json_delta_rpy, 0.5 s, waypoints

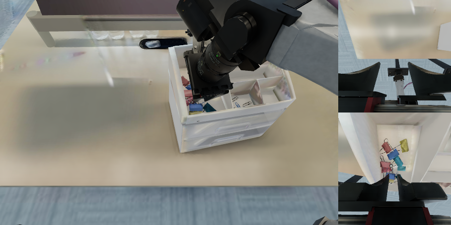R 319 -82 187, 41 12 -90, 20 -98 -4, 25. L 269 352 312, 47 -1 -88, -1 -100 1, 87. Camera 53 -4 550, 52 -1 -85, -1 -100 0

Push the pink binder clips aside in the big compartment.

{"right": {"position": {"x": -1.4, "y": 9.3, "z": -9.8}, "rotation": {"roll": 0.6, "pitch": 2.0, "yaw": 0.4}, "grip": 0.27}, "left": {"position": {"x": 0.1, "y": 0.0, "z": 0.1}}}
